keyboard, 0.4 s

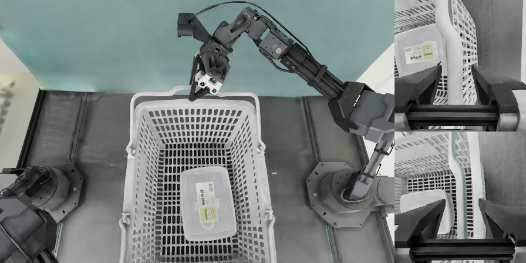R -2 529 342, -54 78 -33, 1 39 92, 39. L 15 582 -107, 44 82 36, -3 41 -91, 37. Camera 840, 2 92 40, 100 -2 0

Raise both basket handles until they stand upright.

R> x11 L> d1 f1 w1 x10
